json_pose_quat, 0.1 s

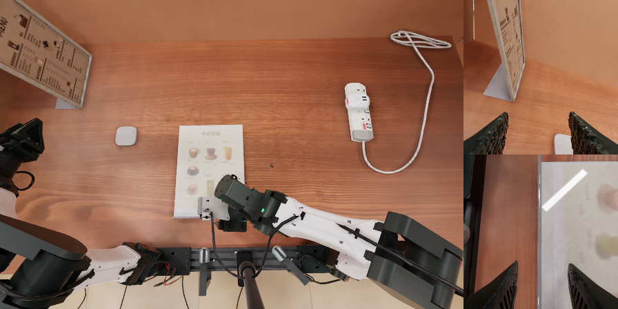R 122 69 47, -4 56 -83, 100 -1 -5, 44. L 332 528 209, 95 -8 -29, 2 -95 32, 54. Camera 68 25 777, 30 1 -95, -2 -100 -1
{"right": {"position": [0.122, 0.069, 0.047], "rotation": [0.221, -0.684, -0.669, -0.189], "gripper": 0.044}, "left": {"position": [0.332, 0.528, 0.209], "rotation": [0.127, 0.798, 0.105, 0.580], "gripper": 0.054}}

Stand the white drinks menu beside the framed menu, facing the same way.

{"right": {"position": [0.115, 0.057, 0.029], "rotation": [0.216, -0.689, -0.670, -0.171], "gripper": 0.043}, "left": {"gripper": 0.055}}
